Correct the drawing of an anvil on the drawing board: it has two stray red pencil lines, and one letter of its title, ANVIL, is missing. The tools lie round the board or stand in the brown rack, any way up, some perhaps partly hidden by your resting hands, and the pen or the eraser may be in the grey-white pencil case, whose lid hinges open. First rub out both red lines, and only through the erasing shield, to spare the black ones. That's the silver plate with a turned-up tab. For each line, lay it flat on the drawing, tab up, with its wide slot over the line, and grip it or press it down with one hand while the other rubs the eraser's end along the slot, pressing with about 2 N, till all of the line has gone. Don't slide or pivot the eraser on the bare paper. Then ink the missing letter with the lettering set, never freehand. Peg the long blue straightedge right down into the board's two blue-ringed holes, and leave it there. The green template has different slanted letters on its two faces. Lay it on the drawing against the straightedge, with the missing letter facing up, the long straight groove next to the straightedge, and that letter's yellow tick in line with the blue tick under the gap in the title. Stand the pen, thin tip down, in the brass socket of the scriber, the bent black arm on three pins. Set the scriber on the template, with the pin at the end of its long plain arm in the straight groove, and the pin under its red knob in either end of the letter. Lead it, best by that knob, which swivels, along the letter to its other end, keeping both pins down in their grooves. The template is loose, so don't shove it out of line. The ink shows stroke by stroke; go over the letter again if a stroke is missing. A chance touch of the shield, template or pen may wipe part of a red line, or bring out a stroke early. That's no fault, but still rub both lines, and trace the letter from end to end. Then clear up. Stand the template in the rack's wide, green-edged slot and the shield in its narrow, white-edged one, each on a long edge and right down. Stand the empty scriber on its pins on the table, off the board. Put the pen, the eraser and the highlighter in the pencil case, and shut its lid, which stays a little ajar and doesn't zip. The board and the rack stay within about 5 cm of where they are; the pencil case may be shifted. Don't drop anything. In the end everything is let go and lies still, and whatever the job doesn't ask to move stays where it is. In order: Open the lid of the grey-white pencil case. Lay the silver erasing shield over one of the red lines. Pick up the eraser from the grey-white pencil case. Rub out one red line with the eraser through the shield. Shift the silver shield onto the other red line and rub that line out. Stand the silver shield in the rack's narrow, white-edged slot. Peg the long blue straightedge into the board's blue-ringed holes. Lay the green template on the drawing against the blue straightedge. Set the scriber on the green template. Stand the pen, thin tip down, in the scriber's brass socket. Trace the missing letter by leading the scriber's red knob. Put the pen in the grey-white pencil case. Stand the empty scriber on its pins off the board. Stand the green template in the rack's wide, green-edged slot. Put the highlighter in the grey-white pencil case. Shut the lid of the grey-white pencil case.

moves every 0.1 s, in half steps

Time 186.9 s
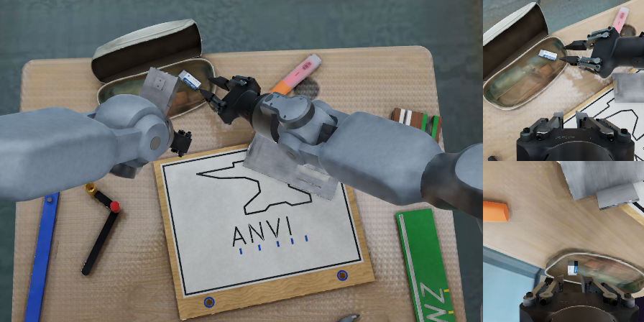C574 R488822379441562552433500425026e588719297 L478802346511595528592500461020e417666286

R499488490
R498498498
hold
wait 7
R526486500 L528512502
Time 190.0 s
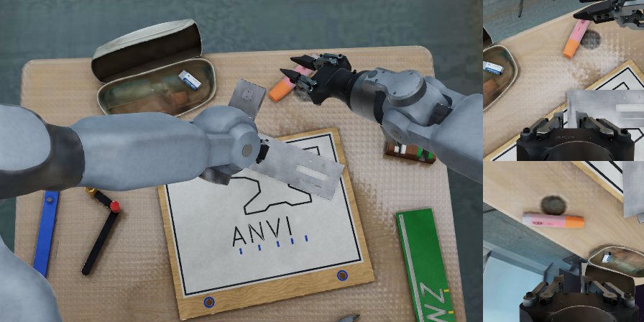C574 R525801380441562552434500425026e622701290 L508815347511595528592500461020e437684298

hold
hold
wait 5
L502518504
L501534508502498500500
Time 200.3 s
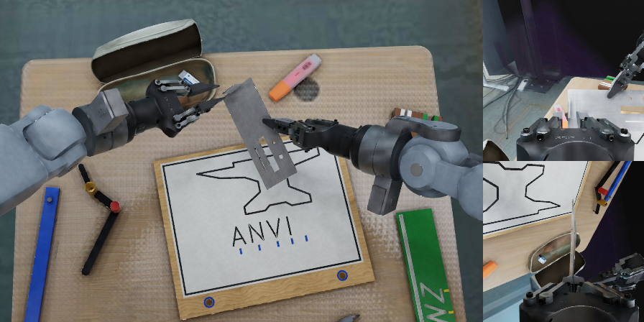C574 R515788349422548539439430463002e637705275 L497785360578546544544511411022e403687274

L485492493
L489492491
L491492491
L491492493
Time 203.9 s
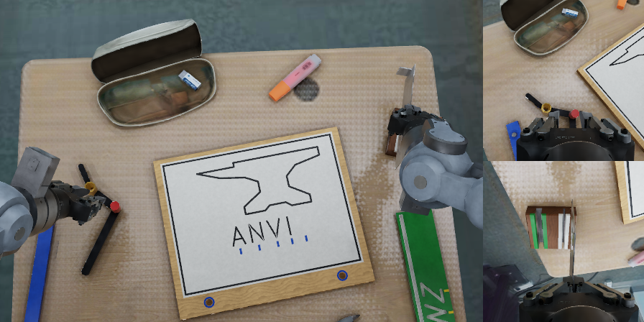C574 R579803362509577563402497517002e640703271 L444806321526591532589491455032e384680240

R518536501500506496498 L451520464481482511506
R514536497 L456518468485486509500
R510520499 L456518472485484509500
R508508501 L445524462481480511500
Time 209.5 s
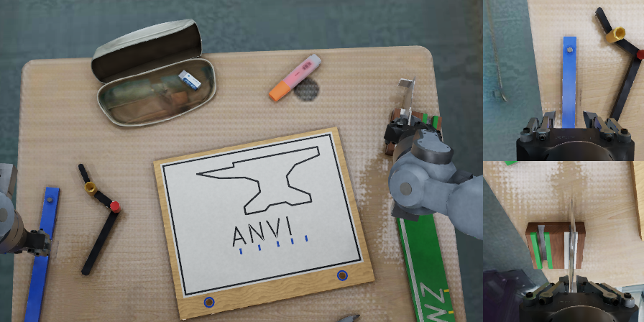C574 R581816362513577562402499522013e635709274 L416819298500600500600500492044e388672251

hold
hold
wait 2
R499480488
R496462478
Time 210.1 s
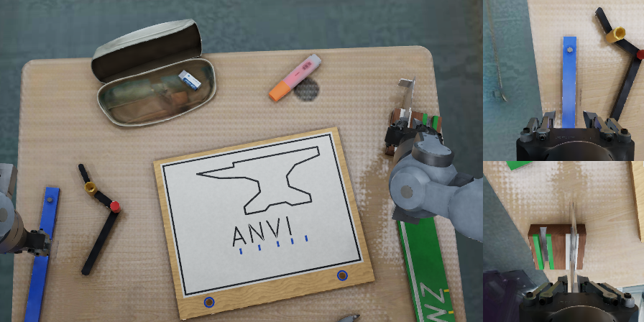C574 R582815360514578562402500522015e636709273 L416819298500600500600500492044e388672251

R490450477
R488446477
R491464489
R494486500
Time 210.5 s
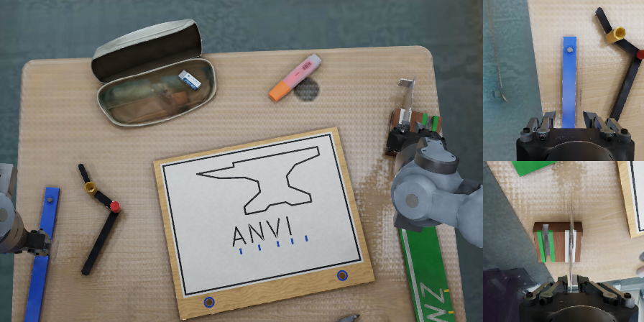C574 R580807356513577562402500522015e639705271 L416819298500600500600500492044e388672251

R498496502
R500496502
R500496502
R500496504
R500496504
R500496504
R500496504
R500496504
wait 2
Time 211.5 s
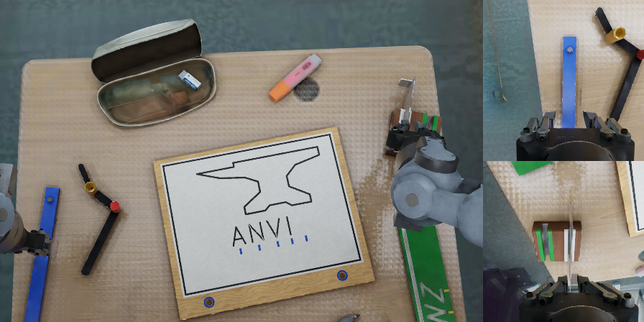C574 R580807356513577562402499522015e640705271 L416819298500600500600500492044e388672251

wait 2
L500520500
L500536498
L500538494
L500530498e517502535
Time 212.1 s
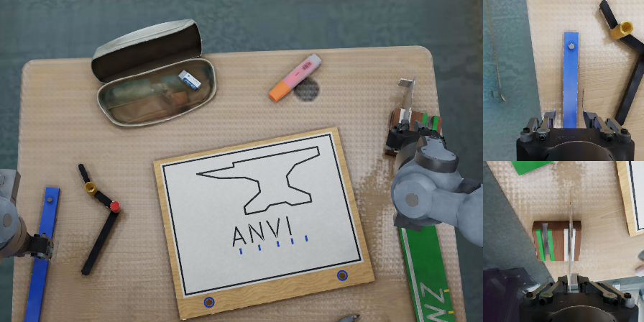C574 R580807356513577562402499522015e639705271 L416825298500600500600500493044e390674255

L502524500e517498535
L500520500
L500518498
L500512496
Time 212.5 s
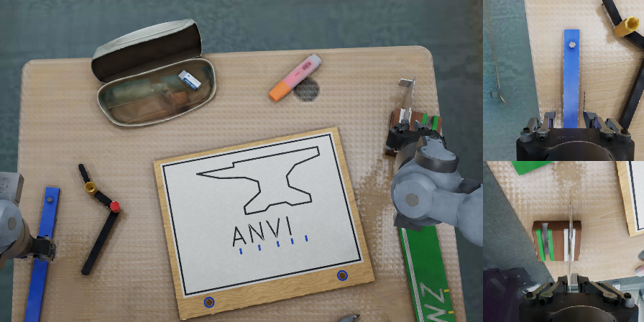C574 R580807356513577562402499522015e639705271 L415829298499600500600501493044e392675259

L502512500
L504514502e514498525
L504514500e516498527
L500510500
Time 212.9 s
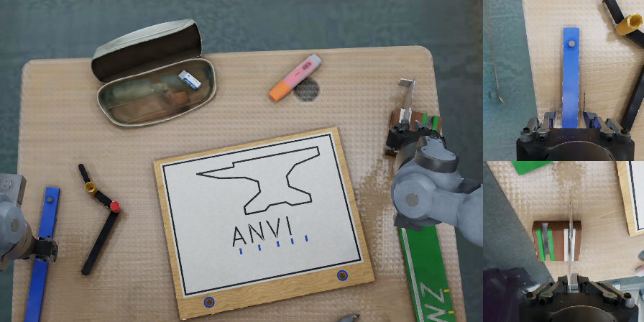C574 R580807356513577562402499522015e639705271 L416831298500600500600500493044e394675263

L500506500502502500468
L502502498500502500468
L504500496498500500478
L504500496498500500489
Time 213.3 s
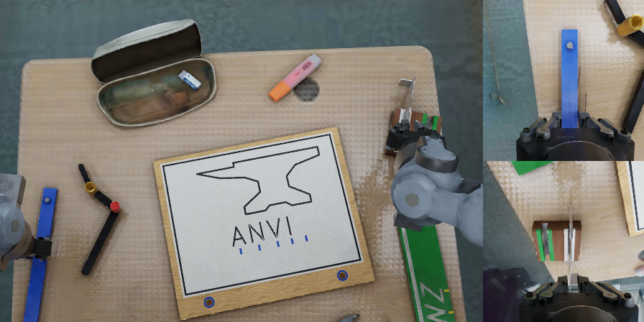C574 R580807356513577562402499522015e639705271 L415832298499600500600501492024e394675263

L504502496500500500489
L504502496500500500489
L504500496
L504500496
L504500496
L504500498
L504500498
L504500498
L504500498
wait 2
L500480498
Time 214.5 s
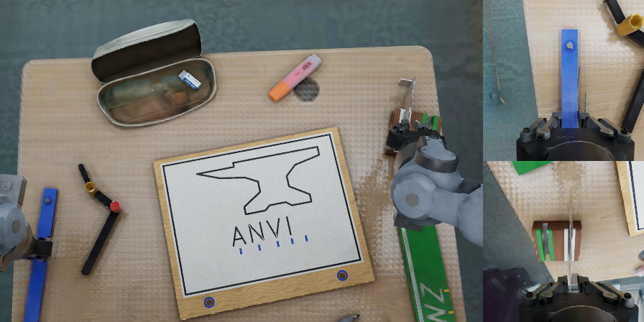C574 R580807356513577562402499522015e639705271 L416832298499600501600501493024e394675263

L500460500
L498450506
L500450506
L500470504
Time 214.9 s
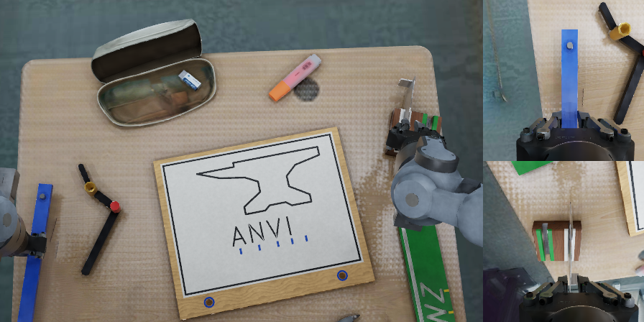C574 R580807356513577562402499522015e639705271 L416822298499600500600501493024e392670258

L500490504e504488504
Le505492508
hold
hold
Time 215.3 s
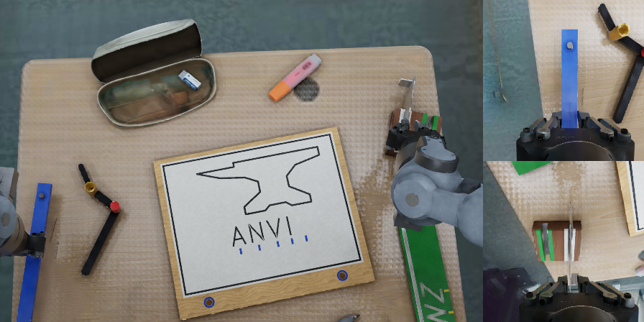C574 R580807356513577562402499522015e640705270 L415822298499600500600501492024e392668257

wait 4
R487492491501490510500 L527488508505502488490
R471484484502482520500 L555476516510504475490
R475486480503486518500 L549476514508504477490
R470486480500484520505 L547476516508502479490
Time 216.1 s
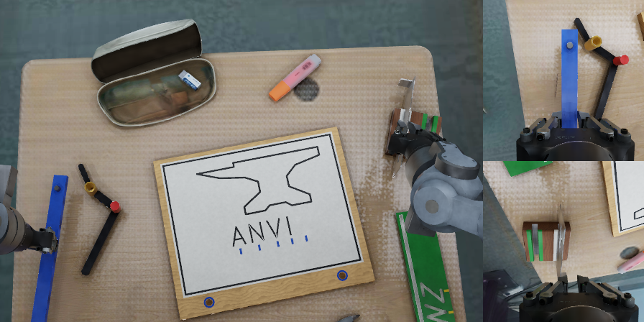C574 R575804354497577564401487511016e645701265 L424818301514599505599487490024e390667253

R462484475500480524505 L559470519512504475490e493490481
R477486480503486518500 L549474516510502479490e495490488
R472488478503484518500 L547476512508502479490
R464484475502480522500 L557472515510504473490
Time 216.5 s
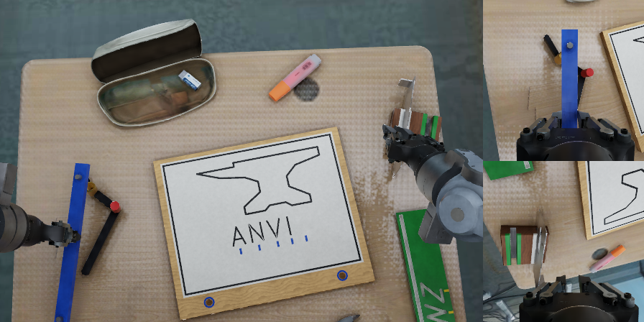C574 R568800351477574564404472498019e649698259 L436812304531594512594470486024e388666250

R478488478501484518500 L549476514510504479490
R476490478501484518505 L549476518510502479490
R468486475500482522505 L561470519510504473490
R479490480501486516500 L545478514508502479490
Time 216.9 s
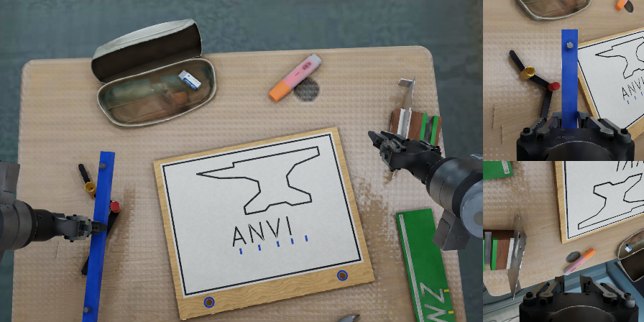C574 R563796347460569561410459487023e652695254 L447807307546587516588457481024e387668247

R479490480501486516500 L543478515508502481490
R470488476502482522500 L555474516510504475490
R481492480501486518500 L545478516510502479490
R483494481501486516506 L543480513508502479490e496522498
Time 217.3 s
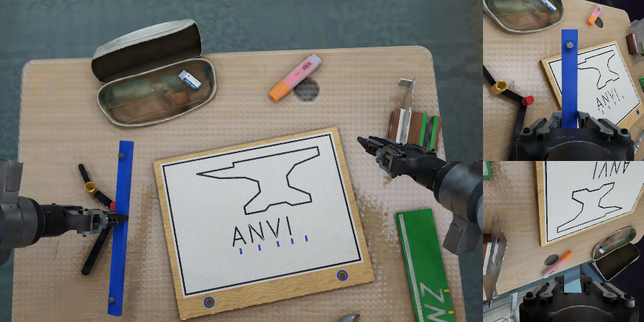C574 R556792343443560556420446475024e653695252 L458801311561576521579443475024e387670248

R474488478502482520506 L557472519510504475490
R481494480501486516500 L543478515510502479490
R481494480501486518500e498514494 L545480514508502479490
R470488476500480522500e496520498 L555474518510504475490
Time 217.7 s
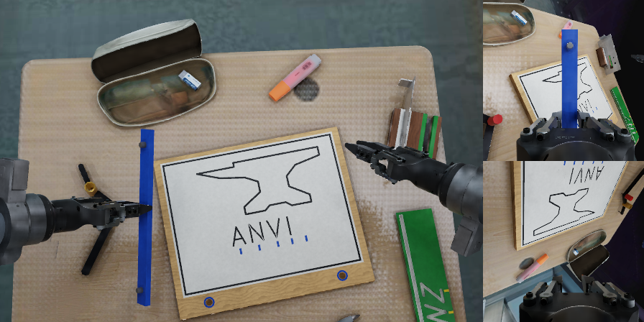C574 R550789339428549548432435465029e653696251 L469795314574562524567432469024e388675250

R479494482501486516500 L547478516510504479490
R477492484503486518505 L543480515508502479490e505530512
R470486478502482522505 L553474516508504475490e507536517
R479492484501486516500 L547478516508502479490
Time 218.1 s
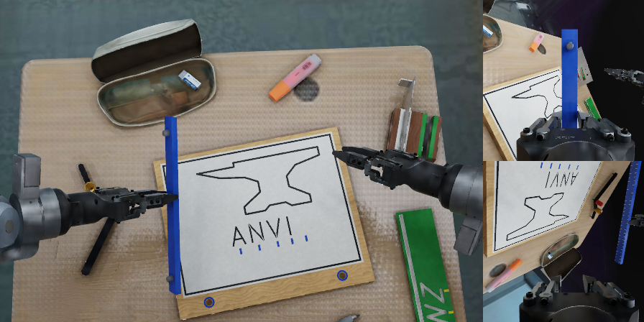C574 R545786336417538541446428457032e652699252 L479790317584548525554425463024e389680254

R477492484501484516500 L545480516510502479490
R470488478502480522500 L553476516510504475490
R477494482501486518500 L545480516508504481490
R479496482501486516505 L545480518508502481490
